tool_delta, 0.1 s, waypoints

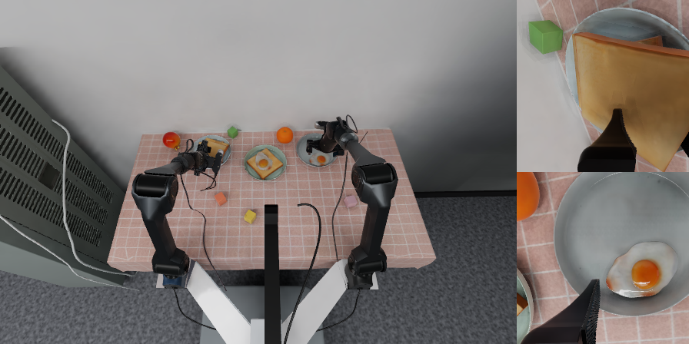R 242 913 652, -3 97 25, 99 6 -9, 96. L -246 934 650, 2 80 60, -29 58 -76, 50. Camera 976, -2 85 52, 100 2 0

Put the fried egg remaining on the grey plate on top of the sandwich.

R500500500501499499501 L494501485521495494480
